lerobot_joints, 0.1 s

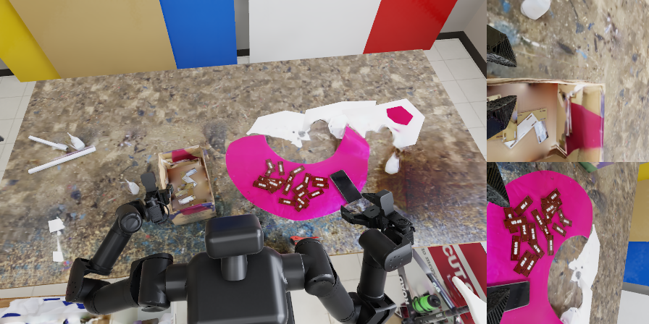R joints 23 -25 -71 -151 4 74 95, 268 -446 259, 75 31 -59, 38 -92 1, 95. L joints 2 58 2 -133 106 42 68, 455 307 123, 70 9 -71, 15 -99 3, 39. Camera -141 -31 1329, 50 -2 -87, -9 -100 -2
{"right_j1.pos": 23.3, "right_j2.pos": -24.9, "right_j3.pos": -71.1, "right_j4.pos": -151.1, "right_j5.pos": 4.2, "right_j6.pos": 74.4, "right_j7.pos": 95.4, "right_grip.pos": 100, "left_j1.pos": 2.4, "left_j2.pos": 58.4, "left_j3.pos": 2.2, "left_j4.pos": -132.6, "left_j5.pos": 106.3, "left_j6.pos": 42.3, "left_j7.pos": 67.7, "left_grip.pos": 41}

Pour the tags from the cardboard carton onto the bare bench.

{"right_j1.pos": 23.3, "right_j2.pos": -24.9, "right_j3.pos": -71.1, "right_j4.pos": -151.1, "right_j5.pos": 4.2, "right_j6.pos": 74.4, "right_j7.pos": 95.4, "right_grip.pos": 100, "left_j1.pos": 1.8, "left_j2.pos": 58.3, "left_j3.pos": 1.2, "left_j4.pos": -132.2, "left_j5.pos": 106.3, "left_j6.pos": 42.3, "left_j7.pos": 67.9, "left_grip.pos": 30}
